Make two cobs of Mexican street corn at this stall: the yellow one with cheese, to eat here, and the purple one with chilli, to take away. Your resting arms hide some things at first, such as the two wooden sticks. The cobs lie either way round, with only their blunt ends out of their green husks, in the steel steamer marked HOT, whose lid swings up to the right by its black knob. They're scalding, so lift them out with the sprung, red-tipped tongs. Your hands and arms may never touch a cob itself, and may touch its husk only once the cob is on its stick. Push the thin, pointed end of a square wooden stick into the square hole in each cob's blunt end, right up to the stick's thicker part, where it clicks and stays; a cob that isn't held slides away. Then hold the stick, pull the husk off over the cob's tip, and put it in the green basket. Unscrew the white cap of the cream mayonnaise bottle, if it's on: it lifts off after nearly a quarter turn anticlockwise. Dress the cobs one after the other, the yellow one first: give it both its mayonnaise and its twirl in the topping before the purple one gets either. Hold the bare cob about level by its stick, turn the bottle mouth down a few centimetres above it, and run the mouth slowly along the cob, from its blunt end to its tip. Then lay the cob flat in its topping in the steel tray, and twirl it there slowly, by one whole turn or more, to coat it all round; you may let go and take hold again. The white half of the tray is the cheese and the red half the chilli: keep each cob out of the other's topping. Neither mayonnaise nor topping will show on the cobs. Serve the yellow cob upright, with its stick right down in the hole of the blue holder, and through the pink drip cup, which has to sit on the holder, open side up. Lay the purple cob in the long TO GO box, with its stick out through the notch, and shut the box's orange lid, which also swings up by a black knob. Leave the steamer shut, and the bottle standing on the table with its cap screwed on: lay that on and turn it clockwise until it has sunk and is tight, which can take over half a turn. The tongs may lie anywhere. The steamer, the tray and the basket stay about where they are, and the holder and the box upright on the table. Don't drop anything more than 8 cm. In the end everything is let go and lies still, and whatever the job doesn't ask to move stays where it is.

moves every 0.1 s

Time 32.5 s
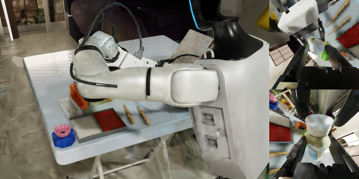C529 R489613474405515527506423564054e577611460 L492606463527570566451569447041e479575390

L501498499498484480490
L501498499498484480490
L501498499498484480490
L501498500498485480490
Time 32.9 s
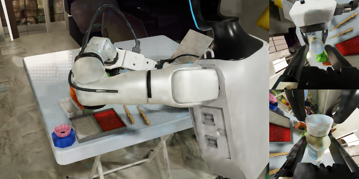C529 R489613474405515527506423563054e577611460 L492605463530564571482576438041e478578386

L501498499498484480490
L501498499498484480490
L501497499498484480490
L501498500497485480490
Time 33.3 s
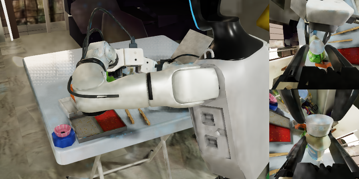C529 R489613473405514527506423563054e577611460 L492605463530560575507576436041e478580383

L501498499497485480490
L501498499498485480490
L501498499498484481490
L501498499498485481490
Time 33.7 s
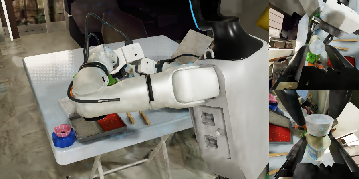C529 R489613474405514527506423563054e576611460 L492605463528555579539569439041e478581381

L500498499498485481490
L500498499498485480490
L500498499498484480490
L500497499498484480490
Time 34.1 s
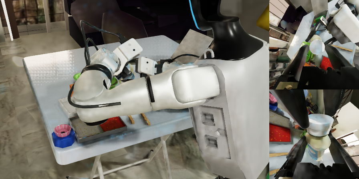C529 R489613474405514527506423563054e576611460 L492604463525550583564555447041e478583380

L500497499498484481490
L500494495499490487490
L499491490500495494490
L499485483
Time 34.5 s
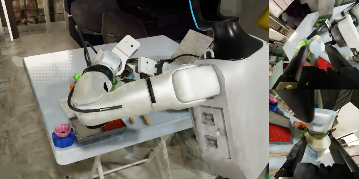C529 R489613474405514527506423563054e576611460 L492602461521548585577545455041e478583377

L499481478
L500486483
L502493492
L503498498
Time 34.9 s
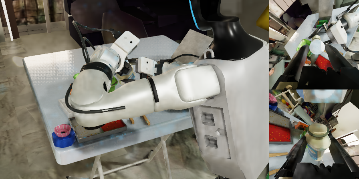C529 R489613474405515527506423563054e576611460 L491598457521548585577546455041e479580373

hold
hold
hold
hold
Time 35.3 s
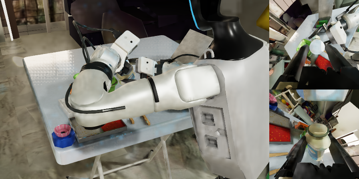C529 R489613474405515527506423563054e576611460 L491598457522548585577545455041e479580373

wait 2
R505496511492501501490
R510491523484503502490
R511489528482503503490 L510511498496499500490
R509490526484503503490 L521521497492497499490
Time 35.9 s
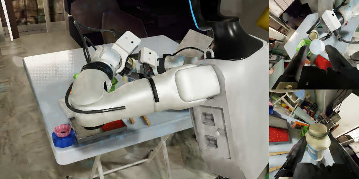C529 R491610480405517528510434575054e578611461 L493599456521550584578544455041e479580373

R508493524485502503490 L530530496489496498490
R506497517490502501490 L522522496492497499490
R506498518489502502490 L520523498490497499490
R505500520487502502490 L522527500488495499490
